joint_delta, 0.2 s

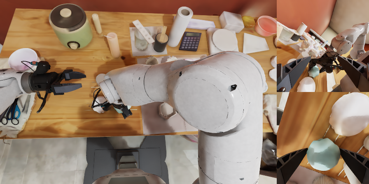R joints -141 101 125 -101 80 18 32, 329 29 27, 0 0 -100, 87 50 0, 89. L joints 14 -14 10 -87 -97 15 -75, 380 180 202, 6 -100 -1, -76 -5 64, 90. Camera 146 1 721, 34 -7 -94, -3 -100 7

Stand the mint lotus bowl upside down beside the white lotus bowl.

R523490509494501500518501 L500500500500500500500501
